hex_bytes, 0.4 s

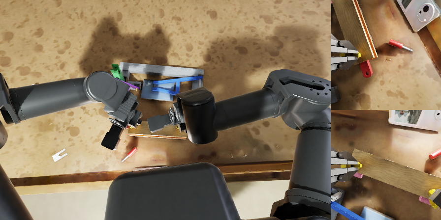R 67 755 179, 0 100 0, -29 0 96, 7. L -128 759 192, 1 100 2, -91 0 41, 8. Camera 848, 0 95 31, 100 0 0

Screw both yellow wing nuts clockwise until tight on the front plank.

7FD8127917F37FAA97FFF7FD803800800800800FFF
